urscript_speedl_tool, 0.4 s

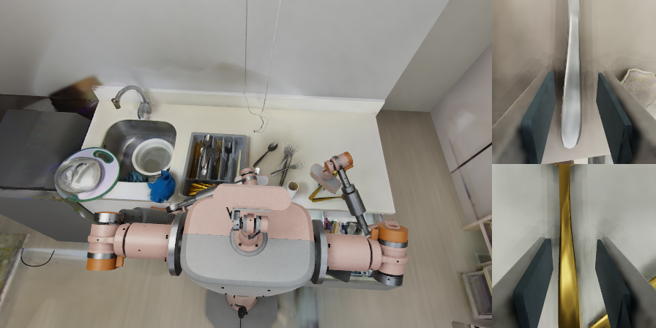R 393 1261 591, 18 97 18, 71 0 -71, 27. L 74 1261 572, 18 96 20, 98 -17 -6, 26. Camera 1293, 2 87 49, 100 -2 0

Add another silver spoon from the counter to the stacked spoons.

speedl(in_tool([0.000, 0.000, 0.000, 0.00, 0.00, 0.00]), a=5) # right
rq_move(174) # right
speedl(in_tool([-0.013, -0.007, 0.047, 0.19, -0.24, 0.02]), a=5) # left
rq_move(171) # left
